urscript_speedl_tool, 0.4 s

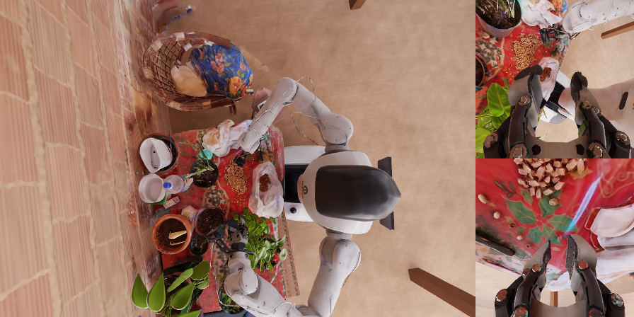R 50 1431 171, -1 100 0, -83 -1 56, 20. L -8 984 -178, -7 63 78, 67 -55 50, 34. Camera 1452, 0 100 7, 100 0 0

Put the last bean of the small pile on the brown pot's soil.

speedl(in_tool([0.001, 0.001, 0.015, 0.00, 0.00, 0.00]), a=5) # right
rq_move(213) # right
speedl(in_tool([0.000, 0.000, 0.000, 0.00, 0.00, 0.00]), a=5) # left
rq_move(181) # left
